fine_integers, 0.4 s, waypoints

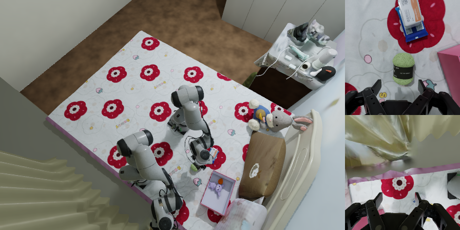R 348 -410 275, 0 -1 -100, -99 13 0, 82. L 311 53 126, -1 -2 -100, 98 -20 -1, 90. Camera 296 -279 1729, -24 32 -91, 80 60 0
34791,-40968,27538,20664,-23637,118,8196,31138,5317,12556,24311,19793,-373,8960

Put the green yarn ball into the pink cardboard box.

34774,-41019,27538,20643,-23655,116,8185,31841,5439,3386,24843,19360,-214,8960
